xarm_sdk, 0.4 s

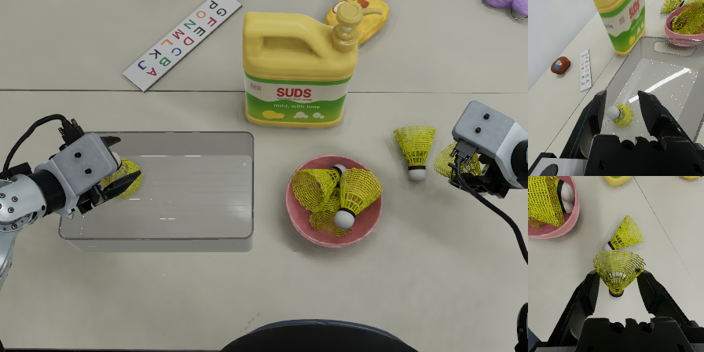R 385 -217 84, 31 35 -88, 85 -52 9, 48. L 344 231 119, 64 -53 -56, -75 -57 -34, 44. Camera 77 31 742, 38 3 -92, 8 -100 0
right.set_servo_cartesian([384.6, -217.4, 84.1, 174.2, -27.2, 61.1])
right.set_gripper_position(498)
left.set_servo_cartesian([344.0, 230.8, 118.7, -148.9, -49.5, -77.6])
left.set_gripper_position(457)

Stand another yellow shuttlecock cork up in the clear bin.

right.set_servo_cartesian([364.6, -151.2, 140.6, 210.5, -47.5, 28.9])
right.set_gripper_position(424)
left.set_servo_cartesian([333.1, 148.8, 161.7, -100.6, -40.0, -128.8])
left.set_gripper_position(464)
